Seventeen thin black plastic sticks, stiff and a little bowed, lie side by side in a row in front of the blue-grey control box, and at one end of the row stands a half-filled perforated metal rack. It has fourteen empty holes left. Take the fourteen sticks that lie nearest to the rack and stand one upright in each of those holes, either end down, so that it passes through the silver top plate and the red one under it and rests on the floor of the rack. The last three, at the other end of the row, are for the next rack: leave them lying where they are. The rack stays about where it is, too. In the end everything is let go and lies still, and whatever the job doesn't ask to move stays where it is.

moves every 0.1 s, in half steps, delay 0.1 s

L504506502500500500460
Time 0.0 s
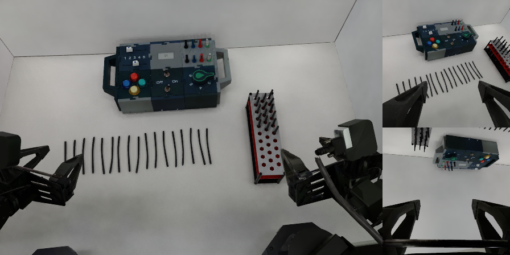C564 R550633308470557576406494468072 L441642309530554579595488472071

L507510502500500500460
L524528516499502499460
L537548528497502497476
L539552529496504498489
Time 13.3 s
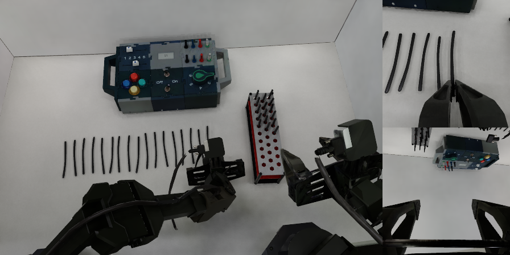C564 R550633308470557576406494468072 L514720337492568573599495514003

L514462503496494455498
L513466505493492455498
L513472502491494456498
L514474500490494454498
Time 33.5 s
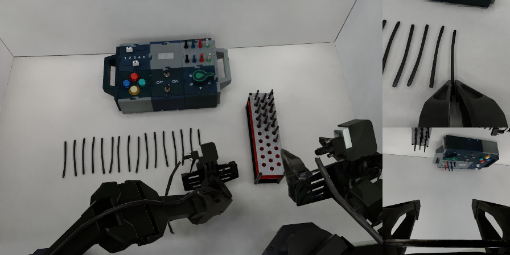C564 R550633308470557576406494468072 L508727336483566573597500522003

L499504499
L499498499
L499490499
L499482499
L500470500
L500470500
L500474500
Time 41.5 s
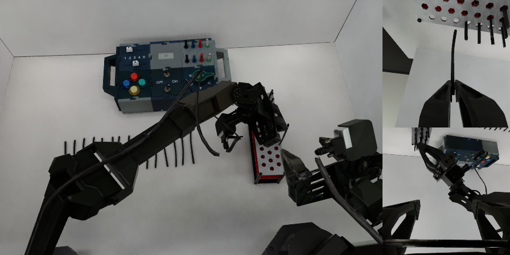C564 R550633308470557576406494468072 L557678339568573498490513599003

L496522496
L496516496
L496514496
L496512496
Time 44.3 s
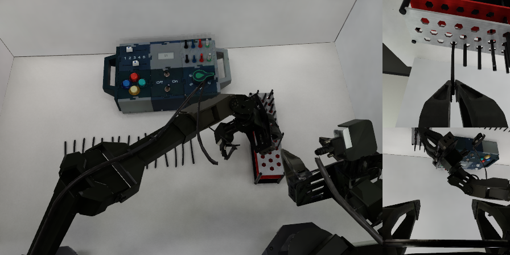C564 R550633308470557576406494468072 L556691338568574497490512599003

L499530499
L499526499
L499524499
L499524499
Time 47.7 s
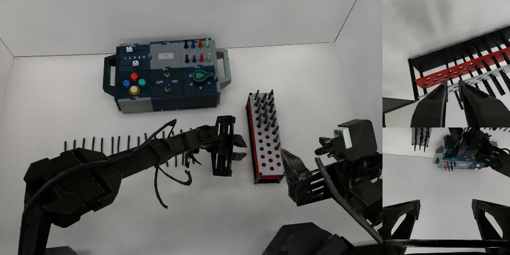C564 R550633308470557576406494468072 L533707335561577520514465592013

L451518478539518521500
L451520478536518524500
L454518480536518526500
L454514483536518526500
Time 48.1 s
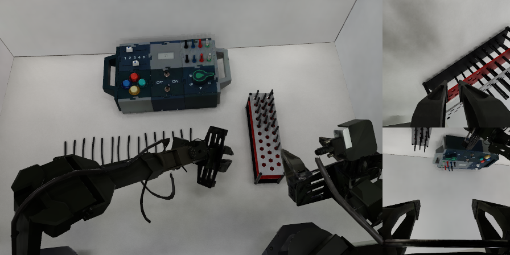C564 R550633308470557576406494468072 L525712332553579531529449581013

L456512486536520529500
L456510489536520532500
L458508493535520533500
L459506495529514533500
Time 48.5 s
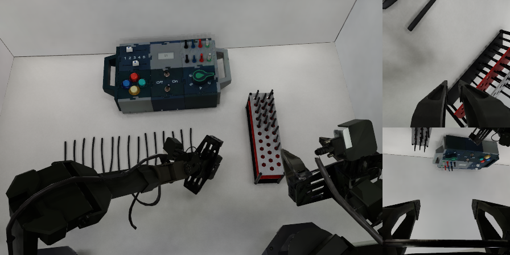C564 R550633308470557576406494468072 L517715331543579543549439562013

L460506496526512533500
L462506498526512533500
L463504499526516536500
L466502502527516537500
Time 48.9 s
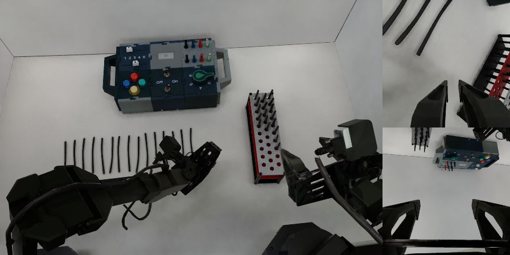C564 R550633308470557576406494468072 L511716332531579553565442549013

L469502502526516539500
L472500505524516540500
L472506505522516543500
L474508505519514543500
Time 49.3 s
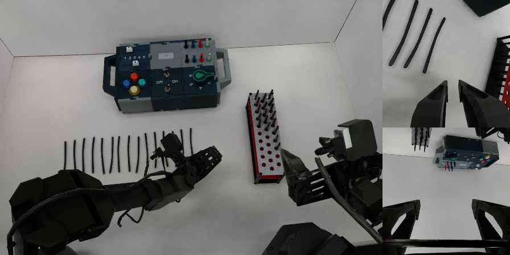C564 R550633308470557576406494468072 L506715334519576563581452534013

L479510507517514544500
L481510507516514546500
L486512505513514546500
L483514505513514546500
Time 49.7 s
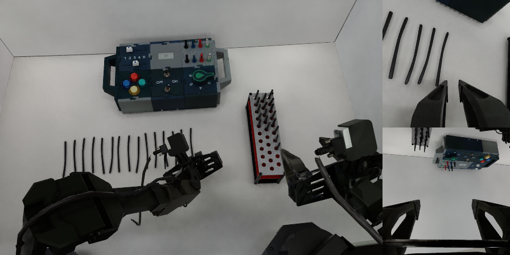C564 R550633308470557576406494468072 L502716336504573569593473523013

L487520504510512543500
L490524501509510538500
L493522501506508533500
L496514501504506521500
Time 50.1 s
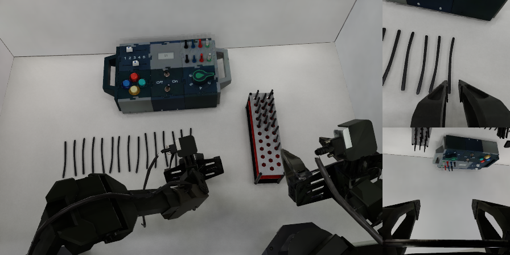C564 R550633308470557576406494468072 L500720336492569572598493517013

L500512500503506511500
L501516501503504509500
L504518502503504509500
L506518503503504509500
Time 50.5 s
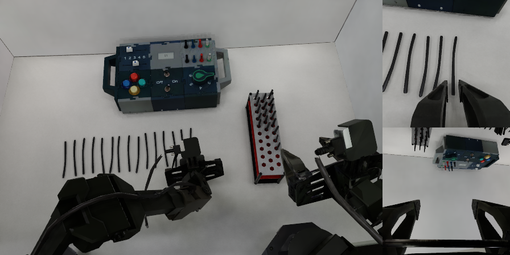C564 R550633308470557576406494468072 L499722337489568573599498517013

L503514500501506507500
L504508499501506504500
L504502499
L503504497
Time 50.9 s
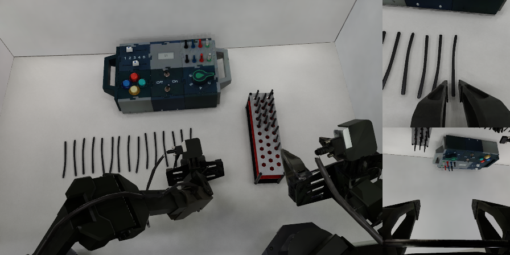C564 R550633308470557576406494468072 L499723337489567573599499516013

L503504497
L503504497
L502504496
hold
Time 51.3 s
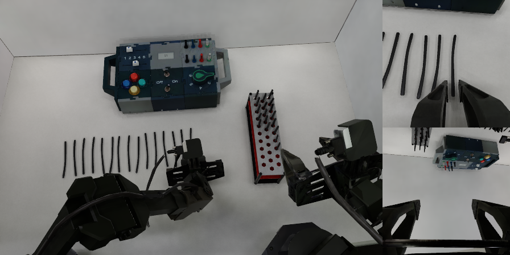C564 R550633308470557576406494468072 L500724337489567574599500514013

hold
hold
hold
L497508500
L500512500
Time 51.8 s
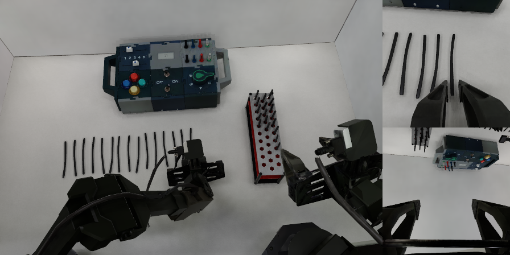C564 R550633308470557576406494468072 L500724337490567574599500514013

L499516501
L499516501
L503514500
L503512503
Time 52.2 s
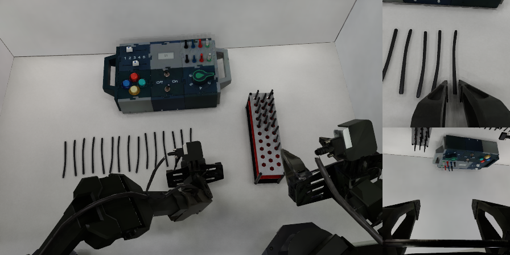C564 R550633308470557576406494468072 L499727337489567574599501514013

L506504503
L504504502
L500506500
L503504500
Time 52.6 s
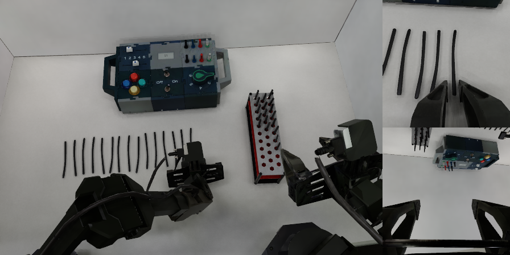C564 R550633308470557576406494468072 L500727337489566574599501513014

L501506499
L500506500
L501504499
L500504500
L500506497
L499506499
L499504499
L500506497
L499504499
L499504499499498501486
L499506499499498501486
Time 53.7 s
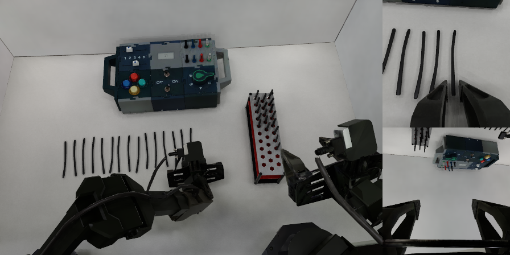C564 R550633308470557576406494468072 L500727338489566574599501514005

L499506499
L500506497
L500504497
L500504497
L500498497
L500490497
L500480497
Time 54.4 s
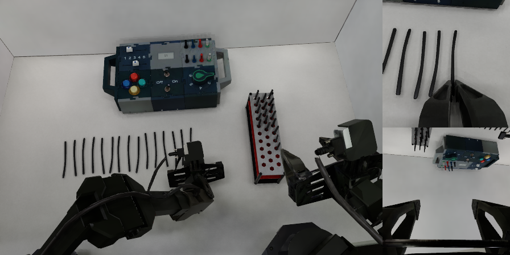C564 R550633308470557576406494468072 L500727338488566574599501515003

L500470497
L500472500
L500474500
L499480501
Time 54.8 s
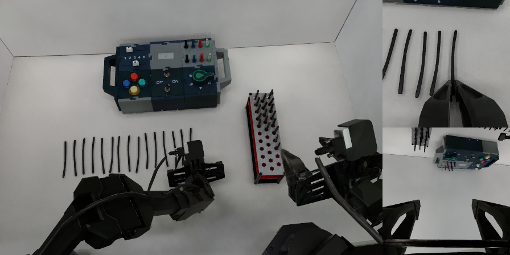C564 R550633308470557576406494468072 L500726337488567573599501515003

L500480503
L500482500
L501482501
L500486503
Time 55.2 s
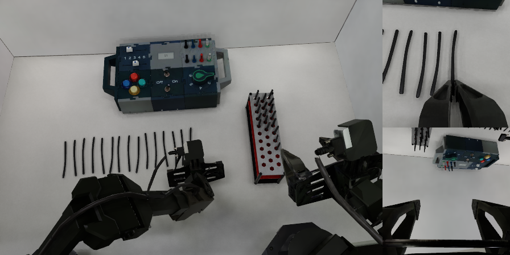C564 R550633308470557576406494468072 L500725337488567573599501515003

L500490500
L500496500
hold
hold
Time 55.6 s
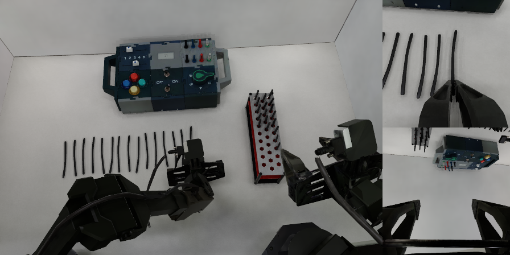C564 R550633308470557576406494468072 L500724337489567574599501515003

hold
L503486500499500496498
L506474500500500492498
L511462497498496477498
L516460496495494463498
L519464493493492457498
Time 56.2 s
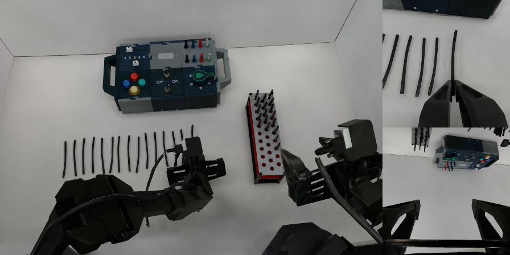C564 R550633308470557576406494468072 L502718336496568573598490516003

L517470495491492456498
L516476493488492456498
L514478492487492457498
L517482489485494459498
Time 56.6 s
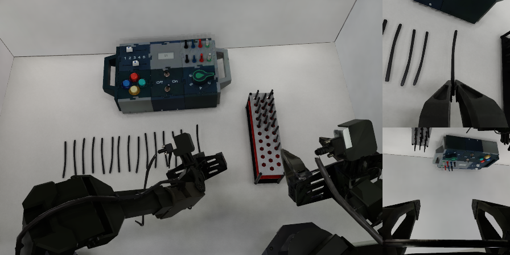C564 R550633308470557576406494468072 L506712334512572569591464522003

L517484489483492459498
L519486488481492460498
L519486488480492461498
L522484488478492463498
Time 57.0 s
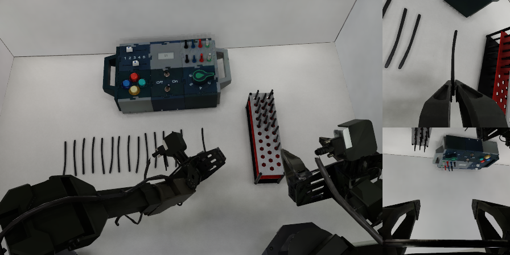C564 R550633308470557576406494468072 L510708331527574562577445532003

L526482489477492464498
L528478492475492463498
L530474494475492463498
L530470497474492464498
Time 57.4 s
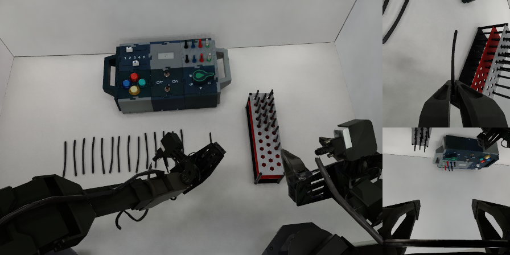C564 R550633308470557576406494468072 L515704329542574553561434545003

L533464499474492467498
L537458501474490467498
L542448504471490464498
L545440507470490465498
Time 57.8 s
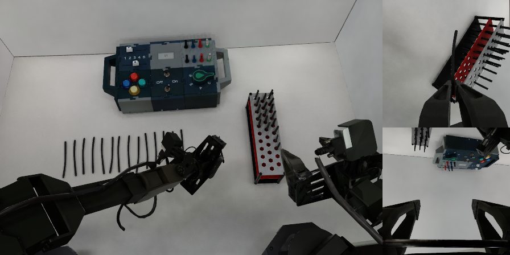C564 R550633308470557576406494468072 L521698327554572543545432558003

L546436508467490465498
L546434514468490469498
L546434514470494474498
L549438517469494477498
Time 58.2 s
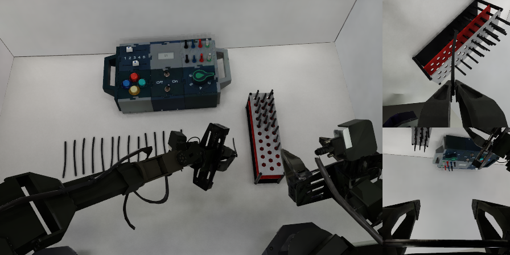C564 R550633308470557576406494468072 L529687327565569532526440575003

L550436521467492477498
L549448520464490482498
L548462518459490486498
L545482510456490492498
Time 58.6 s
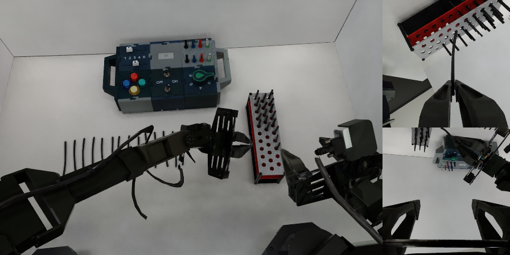C564 R550633308470557576406494468072 L537676328572566522514455588003

L542490504455492496498
L540500501456492500498
L540502501456490503498
L542502510456486506498
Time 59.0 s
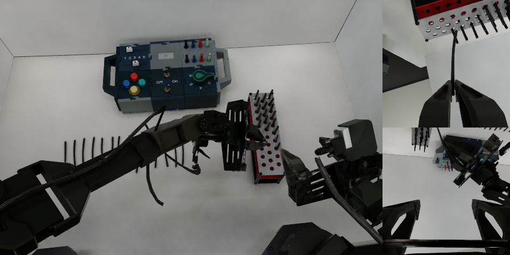C564 R550633308470557576406494468072 L544674327572569508508480598003

L545504512456486506498
L532504511472492505498
L529506513479490504498
L529506516482488504498
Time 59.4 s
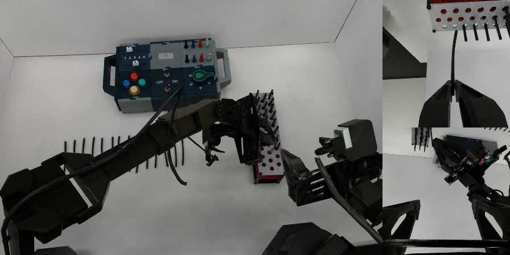C564 R550633308470557576406494468072 L549673329569572500501499600003

L529508516482488504498
L525508515483490502498
L522506512486492502498
L520510509489494503498
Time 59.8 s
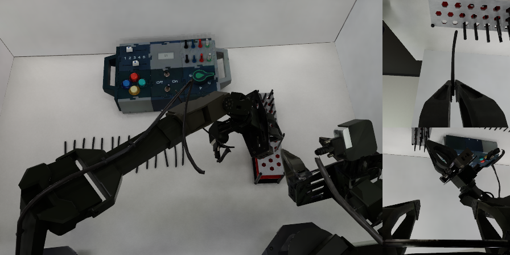C564 R550633308470557576406494468072 L553674331568573498494508599003

L518514508490496501498
L518516508490496501498
L517514506492496500498
L511510506494496500498
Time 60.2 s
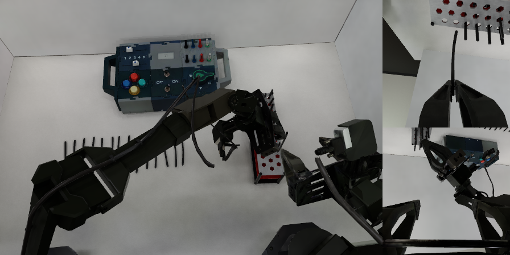C564 R550633308470557576406494468072 L555675332567574497492512599003

L510506502
L508504500
L507504502
L507504502
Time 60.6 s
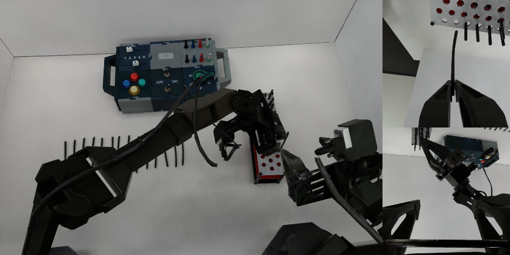C564 R550633308470557576406494468072 L555676332567574497491512599003

L506506503
L504504502
hold
hold
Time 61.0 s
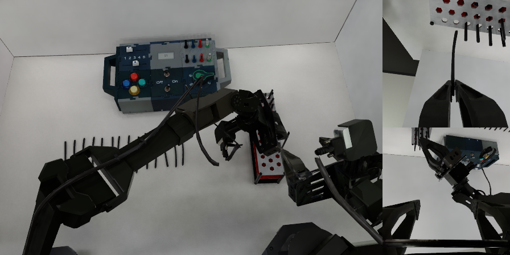C564 R550633308470557576406494468072 L556676333567574496491513599003

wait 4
L500506500
L500514500
L499518499
L497522497
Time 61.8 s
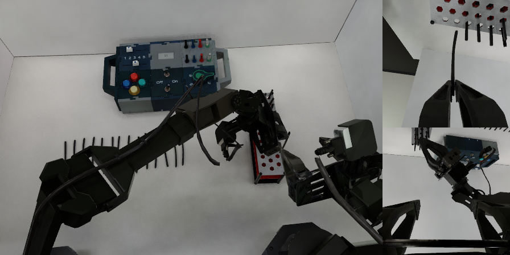C564 R550633308470557576406494468072 L557676333568573497490514599003

L496526496497502503498
L496530496
L494524497
L496514498
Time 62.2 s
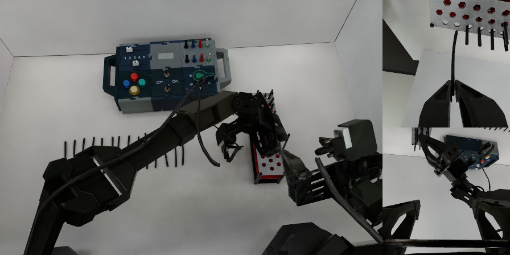C564 R550633308470557576406494468072 L557679333568573496491515598003

L494510497
L494512497
L494510497
L494508497
L496510498
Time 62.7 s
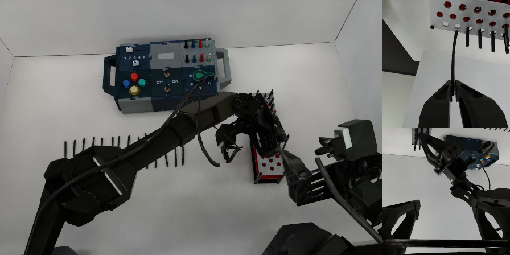C564 R550633308470557576406494468072 L556680332567574495491515598003

L497504500
hold
hold
hold
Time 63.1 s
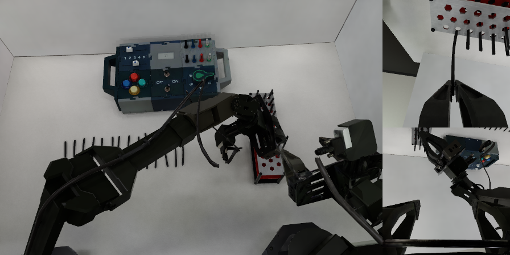C564 R550633308470557576406494468072 L556681332567574495491515598003

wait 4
L501504501
L500508503
L501512501
L501514501
L501514501
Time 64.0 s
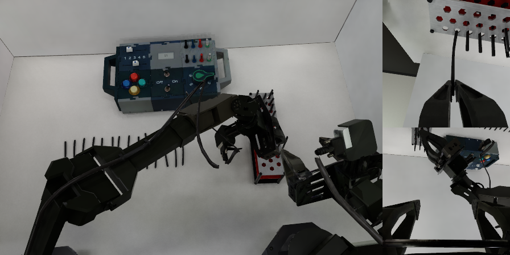C564 R550633308470557576406494468072 L556682332567574495491515599003

L499510501
L500506500
hold
hold
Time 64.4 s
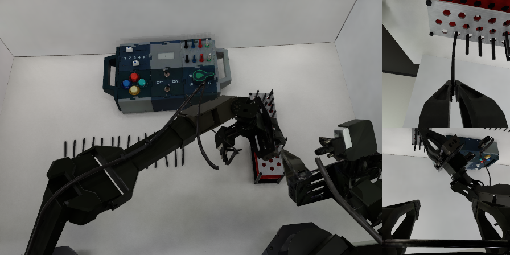C564 R550633308470557576406494468072 L556683332567574495491515599003

hold
L500512500
L499522501
L500526503
L500526503
L500530503
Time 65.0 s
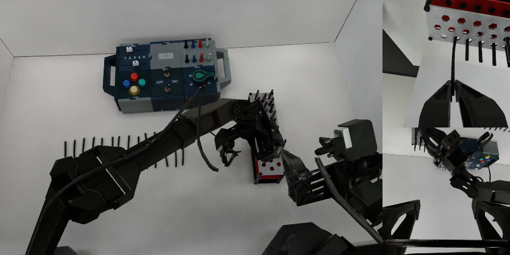C564 R550633308470557576406494468072 L556687332567574495492515599003

L500532503
L500536503
L499536501
L499526501
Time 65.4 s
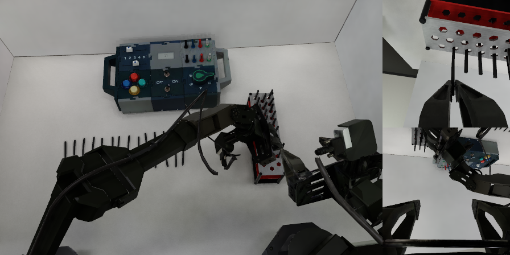C564 R550633308470557576406494468072 L556693332567574495492515599003

L499522501
L500520500
L498520504
L500518500
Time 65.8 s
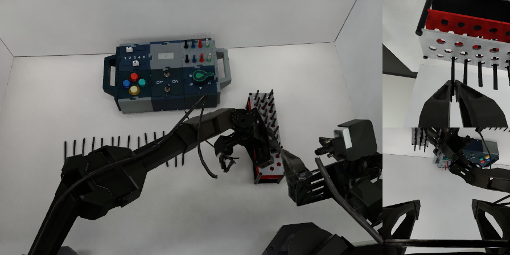C564 R550633308470557576406494468072 L556697332567574495491515599003

L501510501
L500512503
L500514500
L500514500
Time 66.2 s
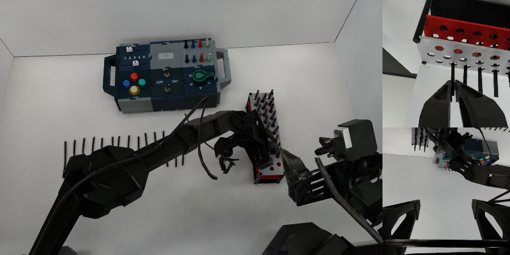C564 R550633308470557576406494468072 L556700332567574495491515599003

L500510500
L500506500
hold
hold
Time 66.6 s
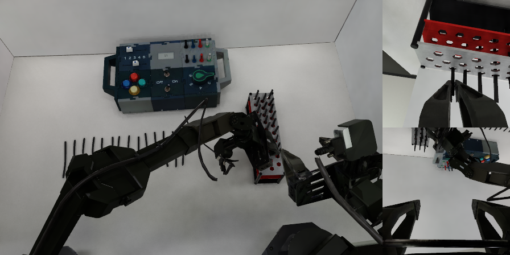C564 R550633308470557576406494468072 L556701332567574495491515598003

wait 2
L499500501500498500514
L499500501500498500507
hold
L500496500
L492490500501502499505
